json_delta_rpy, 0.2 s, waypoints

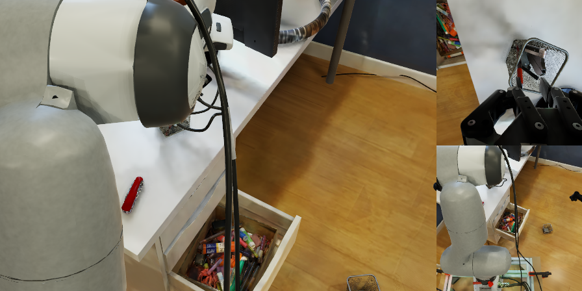R 659 9 146, 19 15 -97, 53 81 24, 34. Camera -94 -152 900, 62 6 -78, 10 -99 0

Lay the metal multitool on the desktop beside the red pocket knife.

{"arm": {"position": {"x": -2.2, "y": 3.5, "z": 3.0}, "rotation": {"roll": -3.0, "pitch": 0.5, "yaw": 14.0}}}
